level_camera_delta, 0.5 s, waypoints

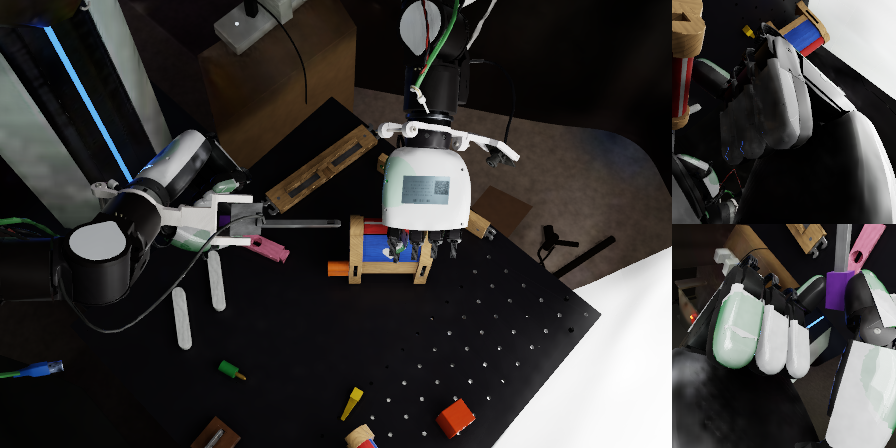R -126 790 354, 19 98 -6, -2 -6 -100, 15, tips 38 92 68, 39 52 72, 24 75 5, 40 72 -8, 55 70 -19. L 79 791 349, -35 94 2, -1 2 -100, 16, tips 17 -94 80, 18 -50 80, 14 -73 18, 31 -73 7, 48 -74 -3. Camera 913, 0 91 41, 100 0 0

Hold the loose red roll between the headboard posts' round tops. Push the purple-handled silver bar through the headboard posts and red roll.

R506500500500500500485t500500500i500500500 L500500500500500500484t500500500i500500500
